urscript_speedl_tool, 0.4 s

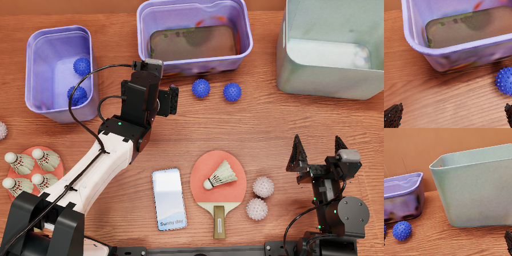R 285 710 231, -3 3 100, 99 16 2, 93. L -94 742 391, 9 61 79, 99 3 -14, 81. Camera 893, 0 94 35, 100 0 0

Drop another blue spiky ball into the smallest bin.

speedl(in_tool([0.000, 0.000, 0.000, 0.00, 0.00, 0.00]), a=5) # right
rq_move(2) # right
speedl(in_tool([-0.044, 0.117, 0.044, -0.09, 0.16, 0.18]), a=5) # left
rq_move(31) # left
